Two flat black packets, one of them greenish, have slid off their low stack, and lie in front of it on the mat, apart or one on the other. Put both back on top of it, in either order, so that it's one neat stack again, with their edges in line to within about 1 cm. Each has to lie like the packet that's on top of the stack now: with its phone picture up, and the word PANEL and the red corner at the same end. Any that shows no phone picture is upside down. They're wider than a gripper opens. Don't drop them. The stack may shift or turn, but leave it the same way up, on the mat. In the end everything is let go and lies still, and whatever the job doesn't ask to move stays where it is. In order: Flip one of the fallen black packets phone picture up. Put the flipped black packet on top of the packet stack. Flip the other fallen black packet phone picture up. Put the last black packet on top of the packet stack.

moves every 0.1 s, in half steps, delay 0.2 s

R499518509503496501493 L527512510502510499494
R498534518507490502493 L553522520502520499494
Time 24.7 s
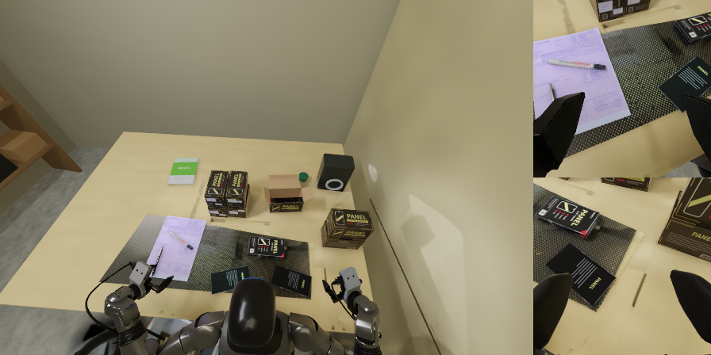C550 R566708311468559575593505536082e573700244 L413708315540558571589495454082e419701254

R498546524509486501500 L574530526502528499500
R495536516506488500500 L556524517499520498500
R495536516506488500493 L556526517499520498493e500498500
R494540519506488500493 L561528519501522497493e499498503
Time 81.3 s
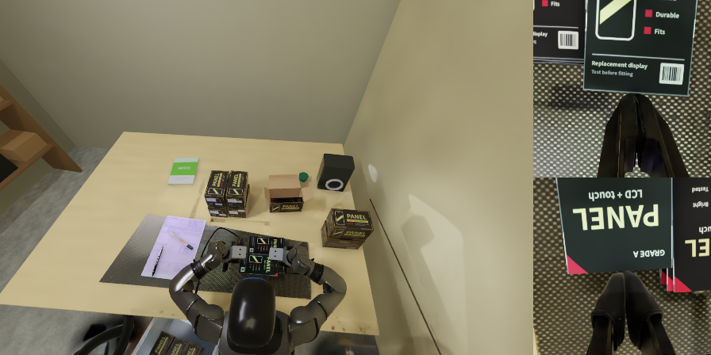C550 R520746333459591504513502599000e567708302 L477745335544590501499501400000e430710303

R495486516504488505500 L530492509499506496500e515484520
R496490514502488506500 L534496506496508495500
R497492516502490506500 L534498507498508494500
R496494514504490505500 L531494504498510494500
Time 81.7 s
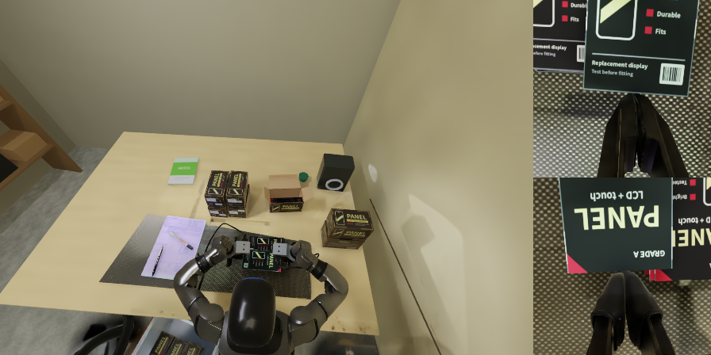C550 R523744336457590502511503599000e567706302 L479744338543590500500500400000e433708307

R493492511504490505500e499486504 L528492503500510494500
R491492510504490505500e499484504 L527492504501510496500
R490494508502492506500 L527492504501510496500
R489496506499492504500 L527492504501508496500
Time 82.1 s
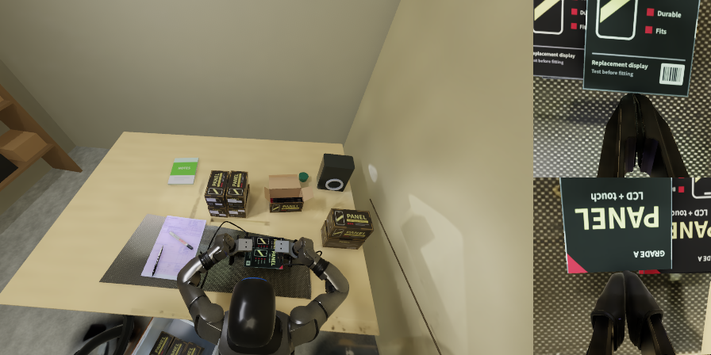C550 R525744339457590502510502599000e568705302 L482745341544590499501499400000e435708310

R489494506501492504500 L527490504503508495500e510486511
R489494504502492506500 L523488501503510495500e507486508
R485494501502490506500 L523490494500510494500
R483494499502490506500 L521492493500510494500
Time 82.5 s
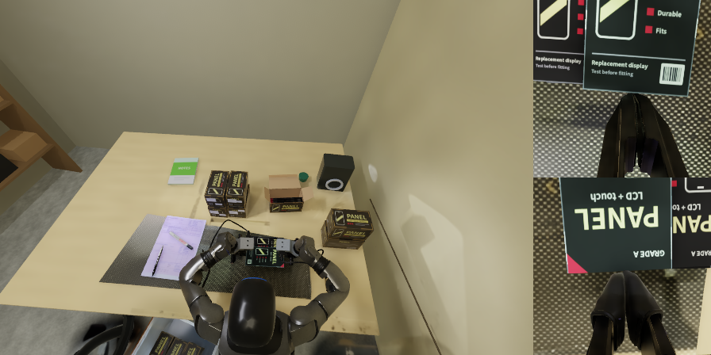C550 R527744341457590502510503599000e568703302 L483745342543590499501499400000e437708311

R485494499501492504500 L521490493500510494500
R485492499503492503500 L521490493500510494500
R485492499503492503500 L519490494502508493500
R483494499504492505500 L520490496502508493500
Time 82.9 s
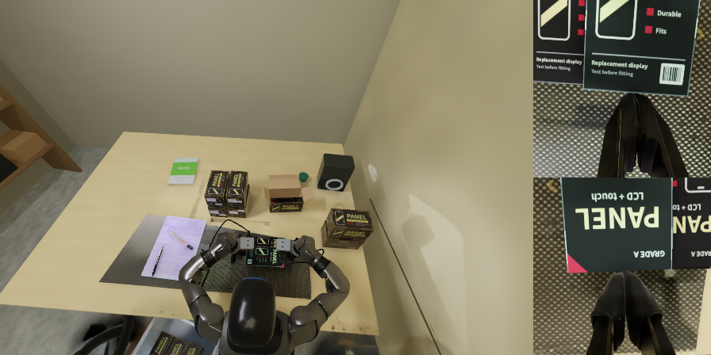C550 R527744341457590501509503600000e568703302 L483745342543590499501499400000e437707311

R483494499502492506500 L521490493500510494500
R483492499502492506500 L519488494500510494500
R485492499502494506500 L520488496502508493500
R485494499501494504500 L521488493502508493500
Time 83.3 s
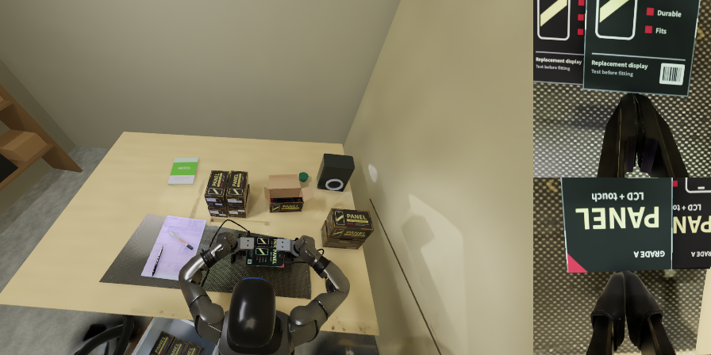C550 R527744341457590501509503600000e568703302 L483745342543590499501499400000e437707311

R485494499501494504500 L519490494503508495500
R485494499501494504500 L519490494501508496500
R485494499502492506500 L517490494500508494500
R485494499502492506500 L517490494500508494500
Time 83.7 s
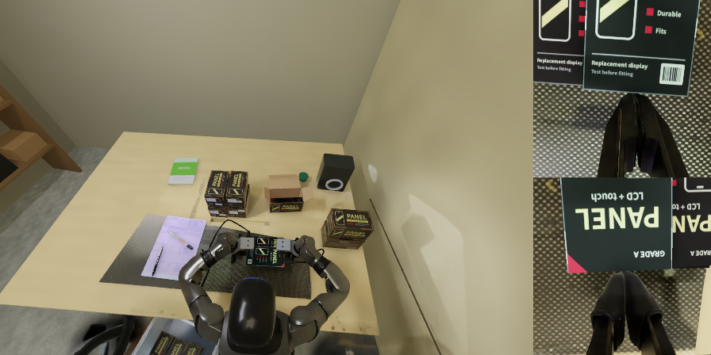C550 R527744341457590501509503600000e568703302 L483745342543590499501499400000e437707311

R483494499501492504500 L517490494500508494500
R484494497501494504500 L517490494501508496500
R484494497501494504500 L517490494501508496500
R484494497502494506500 L517490494501508496500
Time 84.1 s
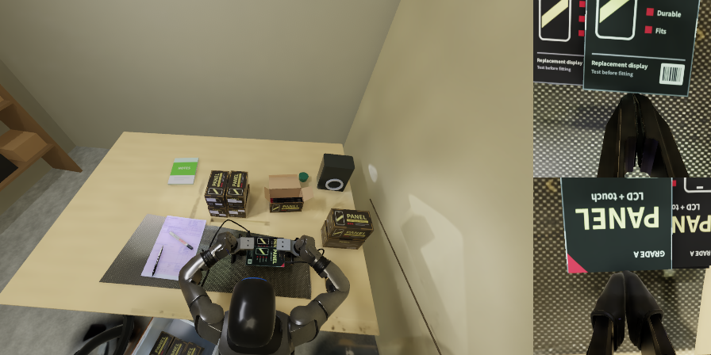C550 R527744341457590501509503600000e568703302 L483745342543590499501499400000e437707311

R485494499502494506500 L517490494501508496500
R482494498502492506500 L517490494501508496500
R484494497501492504500 L517492494501508496500
R485496524501492504500 L520494521501508496500
R487498551501494504500 L522494547501508496500
R490502565502494506500 L520498561503510495500
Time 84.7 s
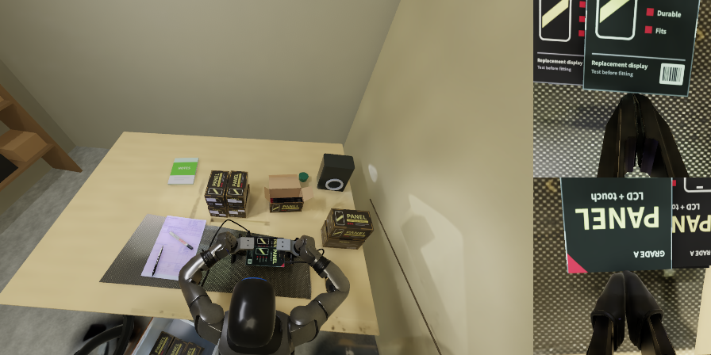C550 R527744341457590502509503600000e568703302 L483745342543590499501499400000e437707311

R490504558501492504500 L520500554501510496500
R489502537501492504500 L519498532501510496500
R489502531501492504500 L520500527501508496500
R486504528501492504500e477490518 L521502525501508496500
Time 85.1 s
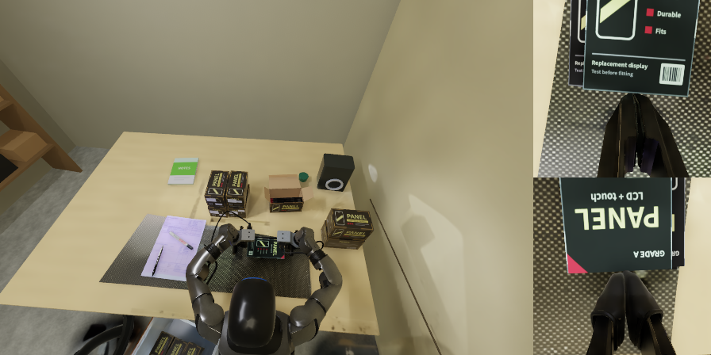C550 R527745351457590502510503599000e562704308 L484746353544590499501499400000e443706315

R487500523503494503500e480486517 L518500521501508496500
R483504512501494504500 L516500509501508497500
R482510504500494506500 L516504503501508497500
R491504503502494506500 L511502501503508497500
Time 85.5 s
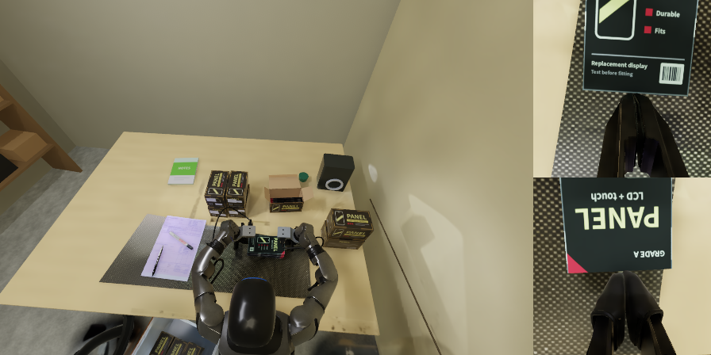C550 R528746356457590502509502600000e559703311 L484747357544590499500498400000e448706317

R494500502502494506500 L504500501503506497500e498488501
R494498500501494504500 L503496497501506497500e496486501
R498496501 L503494497499506498500
R502494499 L501494497
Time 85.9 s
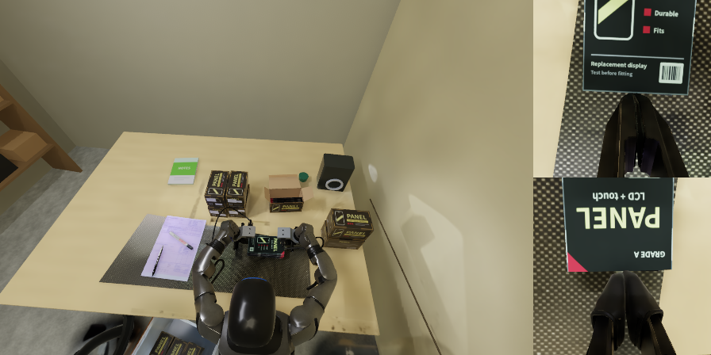C550 R528748356456590501507502600000e558703311 L484748357545589498498499400000e448706317

R506494498 L496492501
R508494499e506484498 L492490501
R511494501e506482498 L488490502
R511498501 L489492504
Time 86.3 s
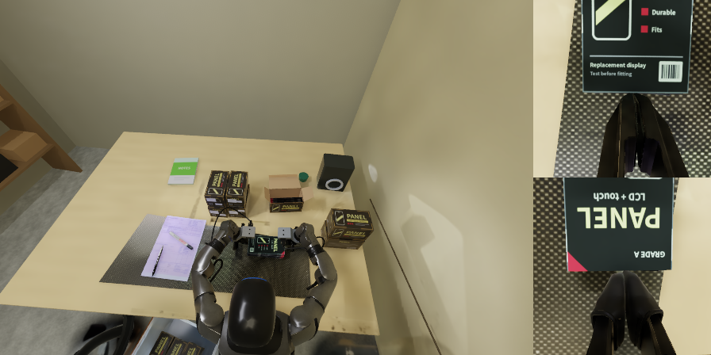C550 R528747356455590500505502600000e559703311 L484748357545589497496499400000e448705317

R513502502 L491494503
R511500502 L491494505
R511498502 L491494505
R509498503 L491494505
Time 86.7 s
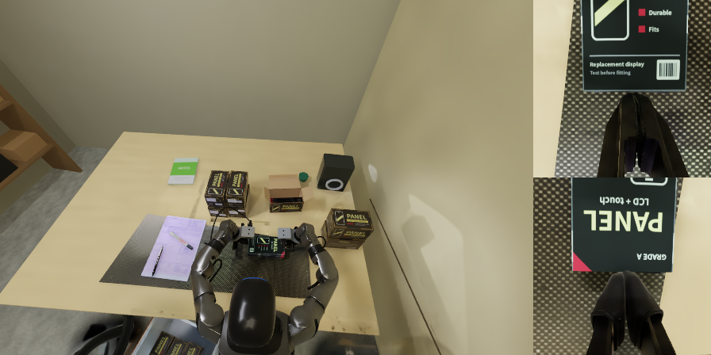C550 R528747355454589499503502600000e559701311 L484748357546589497495499400000e447705317

R510498505 L493494504
R508498504 L494496502
R505498503 L496498501
hold
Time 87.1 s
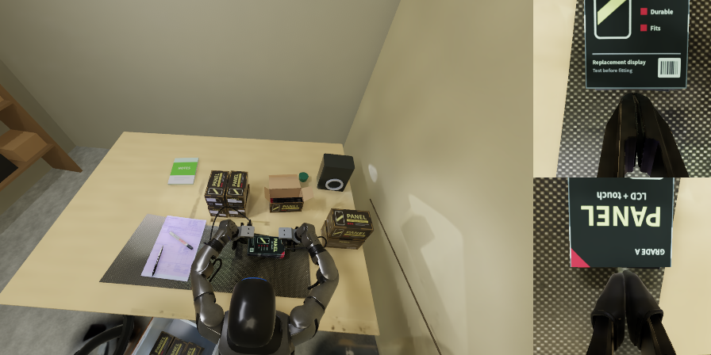C550 R529747356455589500504502600000e559701311 L483747357546589497495500400000e447704317

hold
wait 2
R506484500 L492484501
R513468500 L485468501
R520448485499500509519 L478446486499500492519
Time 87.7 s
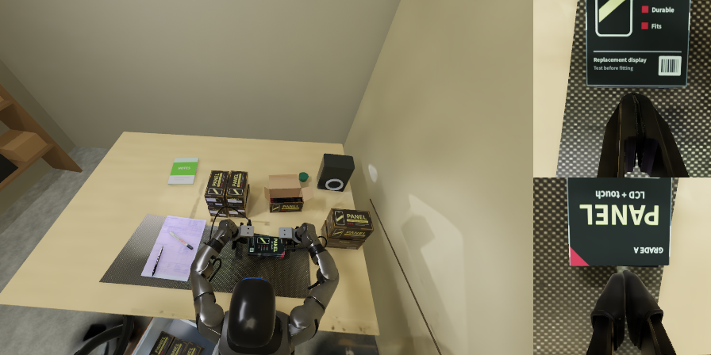C550 R529746356455589500505502600000e560701310 L483747357545589498496499400000e446704317

R523434469499500517519 L475434470499500484519
R521424457501498523534 L478424459499502477534
R513424451500496525523 L482424453497504473523
R503452465498496518512 L493450466498504482511
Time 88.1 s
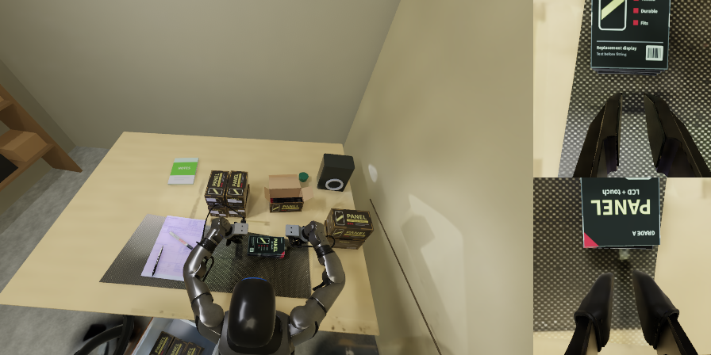C550 R535737354451587502507501600022e564697307 L478737355549587498497500400023e441700315

R494480483499496509500 L502476482499502490500e484488489
R492498494 L506494494
R497502497
hold
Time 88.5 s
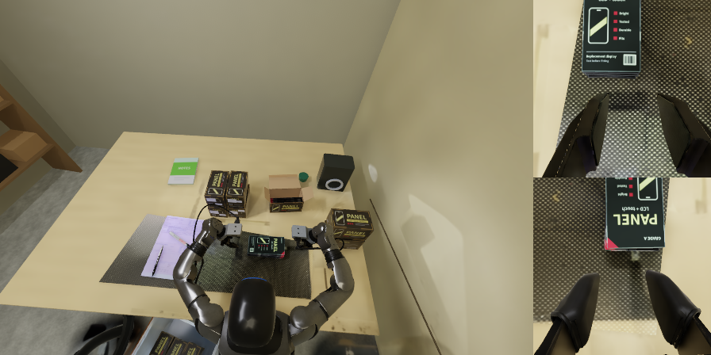C550 R537729349444583502506502600039e569694302 L476729350557582497496499400040e434697311

hold
hold
hold
hold
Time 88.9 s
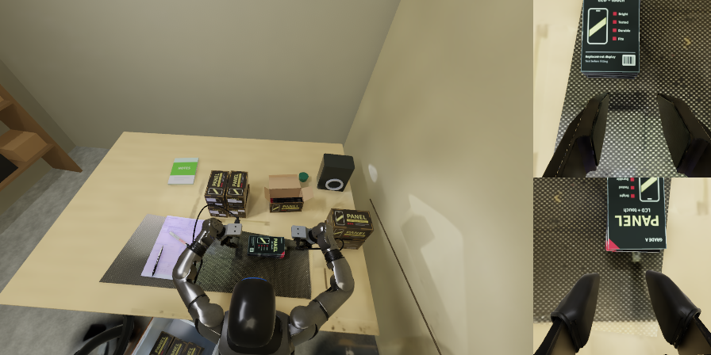C550 R536729349443582501506502600039e569694302 L476729350557582496496498400040e434697311

hold
hold
hold
hold
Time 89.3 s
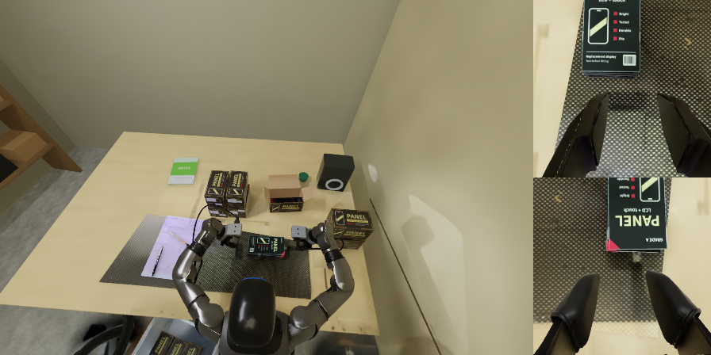C550 R536729349443582501506502600039e569694302 L476729350557582497496499400040e434697311

hold
hold
hold
hold
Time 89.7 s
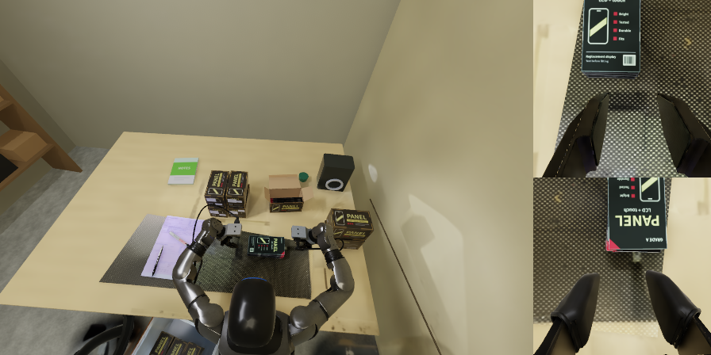C550 R536729349443582501506502600039e569694302 L476729350558582497496499400040e434697311

hold
hold
hold
hold
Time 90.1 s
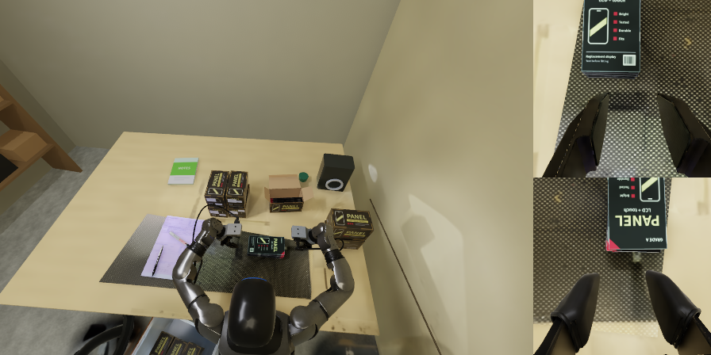C550 R536729349443582501506502600039e569694302 L476729350558582497496499400040e434697311

done
